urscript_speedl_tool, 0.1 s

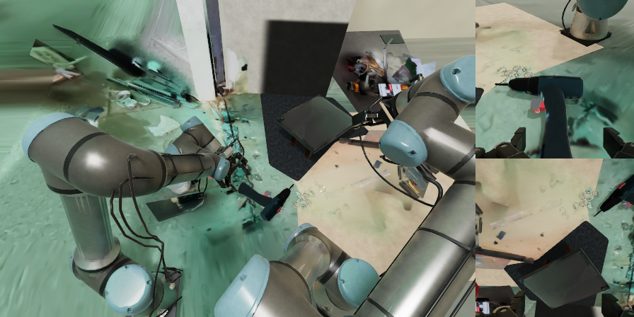R 369 530 481, 0 88 48, -100 1 -1, 87. L 9 875 490, 62 65 -44, -59 2 -81, 88. Camera 963, -1 82 57, 100 1 0

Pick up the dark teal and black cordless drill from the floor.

speedl(in_tool([0.000, 0.000, 0.000, 0.00, 0.00, 0.00]), a=5) # right
rq_move(1) # right
speedl(in_tool([0.002, -0.004, -0.003, 0.00, 0.00, 0.00]), a=5) # left
rq_move(0) # left
